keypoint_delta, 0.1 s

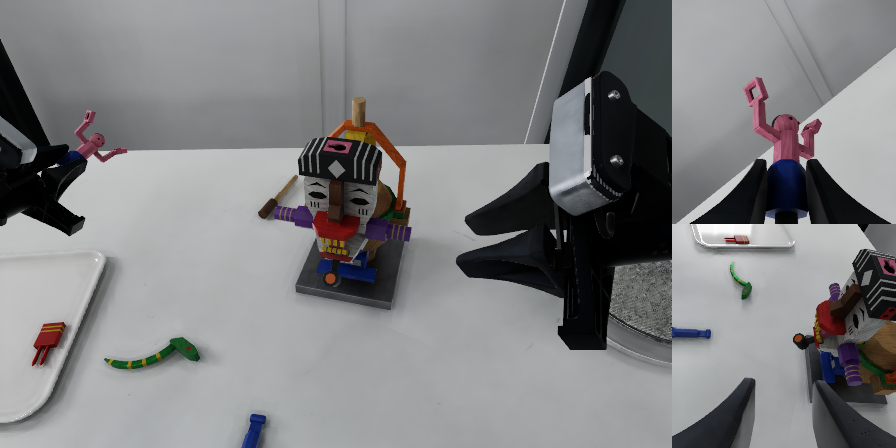R 106 233 254, -73 56 39, 31 -24 92, 29. L -342 309 494, 32 17 93, 79 50 -36, 21. Camera 470, -1 65 76, 100 1 0

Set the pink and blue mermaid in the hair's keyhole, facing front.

R503500497507505508503504499 L523480475503485498540504485
